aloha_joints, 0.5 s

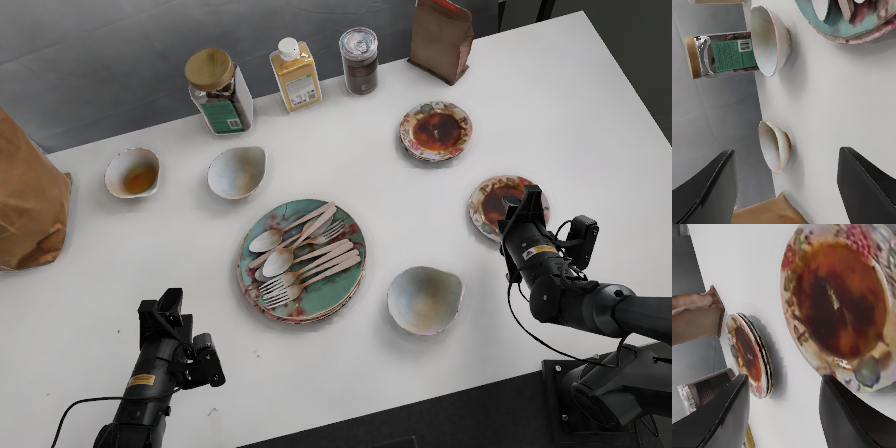R joints 38 79 -10 47 -35 74, 287 -279 91, 83 -11 -55, -52 22 -83, 38. L joints -10 45 -9 15 -6 80, 252 252 151, 88 -17 -45, -43 13 -89, 50. Camera -19 -13 838, 44 1 -90, -23 -97 -12
[-0.181, 0.783, -0.164, 0.254, -0.111, 1.391, 0.50, 0.663, 1.379, -0.168, 0.821, -0.613, 1.290, 0.38]

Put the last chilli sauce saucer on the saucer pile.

[-0.181, 0.783, -0.164, 0.254, -0.111, 1.391, 0.50, 0.848, 1.411, -0.049, 1.039, -0.795, 1.220, 0.38]
